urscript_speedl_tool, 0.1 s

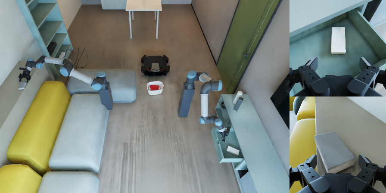R -1522 1584 1685, -22 49 -85, -97 -5 22, 85. L 947 1949 1092, 49 83 -28, -50 0 -87, 85. Camera 2311, 0 74 67, 100 0 0

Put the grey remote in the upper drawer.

speedl(in_tool([0.000, 0.000, 0.000, 0.00, 0.00, 0.00]), a=5) # right
rq_move(0) # right
speedl(in_tool([0.000, 0.000, 0.000, 0.00, 0.00, 0.00]), a=5) # left
rq_move(0) # left
